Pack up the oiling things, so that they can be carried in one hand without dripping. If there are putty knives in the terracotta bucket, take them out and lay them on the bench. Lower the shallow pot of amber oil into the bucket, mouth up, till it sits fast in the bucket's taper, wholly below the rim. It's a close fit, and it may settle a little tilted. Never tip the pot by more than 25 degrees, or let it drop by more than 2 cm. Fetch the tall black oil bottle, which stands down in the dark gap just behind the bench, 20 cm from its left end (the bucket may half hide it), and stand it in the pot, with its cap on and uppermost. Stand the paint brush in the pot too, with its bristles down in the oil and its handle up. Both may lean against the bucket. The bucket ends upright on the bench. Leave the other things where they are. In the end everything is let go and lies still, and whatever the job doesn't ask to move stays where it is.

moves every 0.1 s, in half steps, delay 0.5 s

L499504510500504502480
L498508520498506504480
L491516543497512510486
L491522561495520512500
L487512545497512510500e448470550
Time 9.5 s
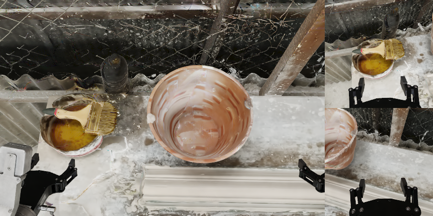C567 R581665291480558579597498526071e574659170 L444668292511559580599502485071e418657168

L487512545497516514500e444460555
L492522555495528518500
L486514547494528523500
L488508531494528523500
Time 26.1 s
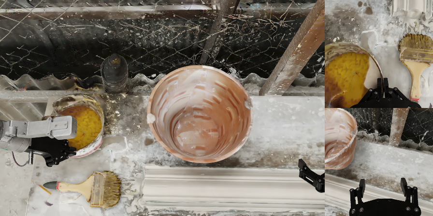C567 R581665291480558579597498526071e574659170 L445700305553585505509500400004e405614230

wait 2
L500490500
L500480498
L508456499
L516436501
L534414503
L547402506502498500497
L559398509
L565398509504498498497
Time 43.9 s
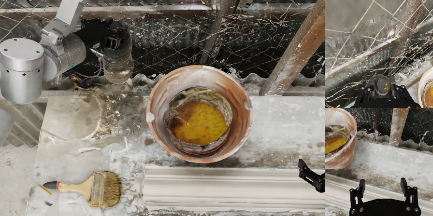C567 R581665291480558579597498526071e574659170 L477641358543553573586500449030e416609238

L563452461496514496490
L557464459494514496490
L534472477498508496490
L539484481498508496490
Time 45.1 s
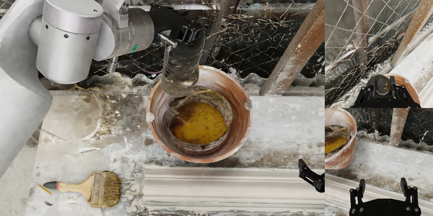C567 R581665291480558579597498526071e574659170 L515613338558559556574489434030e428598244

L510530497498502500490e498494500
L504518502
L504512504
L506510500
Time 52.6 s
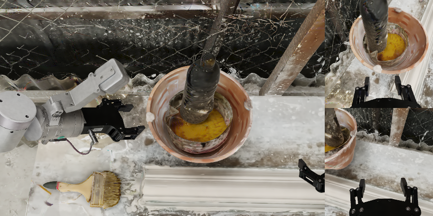C567 R581665291480558579597498526071e574659170 L486661313566569530547493412050e398606228

L461524485500510506500
L463524485500512506500
L452534476501518508500
L440540475501518510500
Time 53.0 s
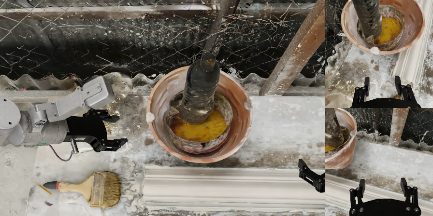C567 R581665291480558579597498526071e574659170 L476668307565573521535496406050e395604225

L461526485500510506500
L463526485498510506500e495510492
L452534476499516508500
L444540474501516508500
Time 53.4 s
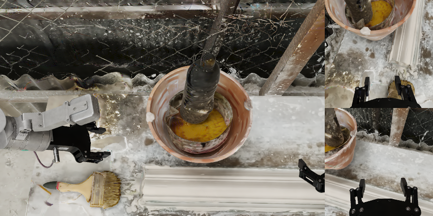C567 R581665291480558579597498526071e574659170 L468673303564576515525498403050e394603224

L463526483500508506500
L462528481498508506500
L452536476499516508500
L444540474499514508500
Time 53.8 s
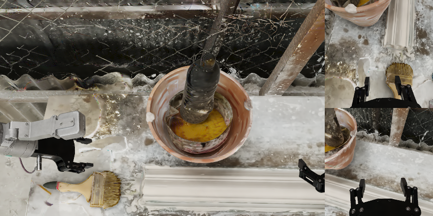C567 R581665291480558579597498526071e574659170 L458680298560580507513500401050e392604223

L463528483498508504500
L469524486498508504500
L471522486500508504500
L475520486500506504500
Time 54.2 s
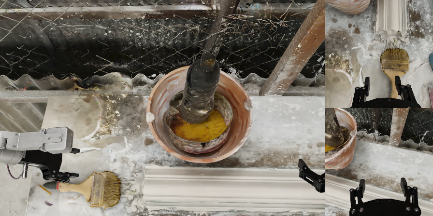C567 R581665291480558579597498526071e574659170 L449686294557582502503501400050e392605221

L477518488500506504500
L481514489498506504500
L485512491e502490506
L492508497e502488506
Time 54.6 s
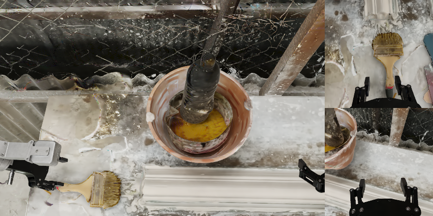C567 R581665291480558579597498526071e574659170 L441692290554584497495500400050e391606221

L490506499500502502500
L490506499502504502500
L488508497
L488508495500502502500
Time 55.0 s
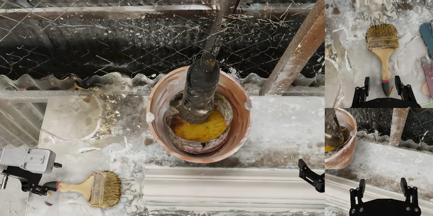C567 R581665291480558579597498526071e574659170 L437694288551586495491500400050e391606220

L492506497
L496502498
hold
hold
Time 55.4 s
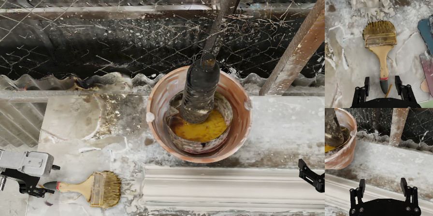C567 R581665291480558579597498526071e574659170 L435696287551586494488500401050e392605221

L506516498
L512530497
L520540494
L518538495498498500500
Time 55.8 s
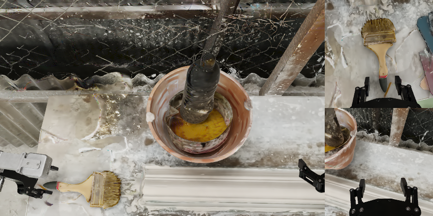C567 R581665291480558579597498526071e574659170 L434697287550586494488500401050e391605221

L516534495
L512528495
L512522495
L508518497
L506516500
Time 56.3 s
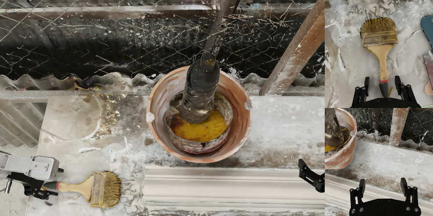C567 R581665291480558579597498526071e574659170 L437702287550586494488500401050e393607222

L506516498
L508514497500498500500
L508514497
L506510498
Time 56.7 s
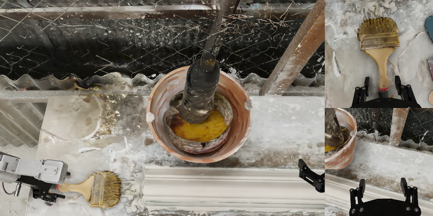C567 R581665291480558579597498526071e574659170 L439707286550586494489500401050e395610223

L502506498
hold
hold
hold
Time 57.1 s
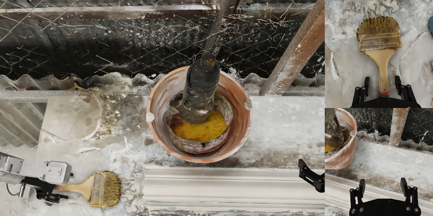C567 R581665291480558579597498526071e574659170 L440710286550586495490500401050e396611224

hold
hold
hold
L500500500500500500460
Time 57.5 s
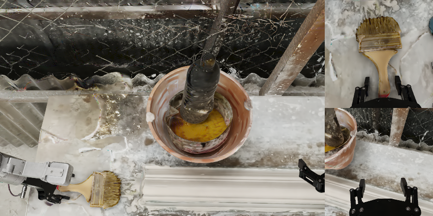C567 R581665291480558579597498526071e574659170 L441711286550586494490500401050e396611224

L500500500500500500460
L500500500500500500462
L500500500500500500478
L502500500500500500478
L502500500500500500478
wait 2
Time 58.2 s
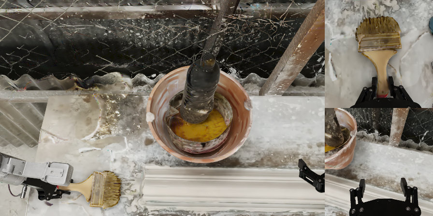C567 R581665291480558579597498526071e574659170 L441711286550586494490500401024e397612224

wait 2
L500490500
L500482500
L504458504504504502490
L512440505506506504490
L529424512512512505490
L541416513517518509490
L553412516521524512490
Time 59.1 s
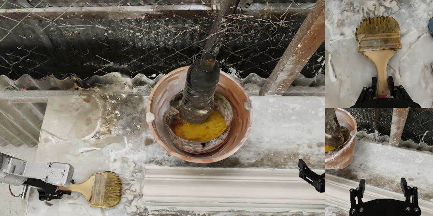C567 R581665291480558579597498526071e574659170 L441710285550586494490499401024e396611224

L558414518523526512490
L562414517523526512490
L562416517523528514490
L566416517523528514490
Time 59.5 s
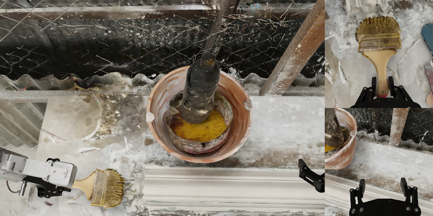C567 R581665291480558579597498526071e574659170 L445698286546589496483504402024e393604222

L564416519525528512490
L564418523525528512490
L564422527523526514490
L565428531523526514490
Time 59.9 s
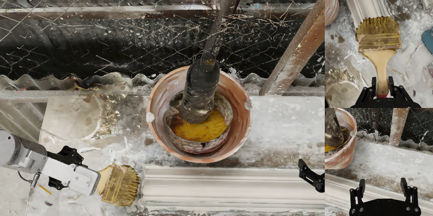C567 R581665291480558579597498526071e574659170 L455684289538593502467515407024e392597223

L563432535523528514490
L563434539523528514490
L564434543525526514490
L561436541523526514490e558448524
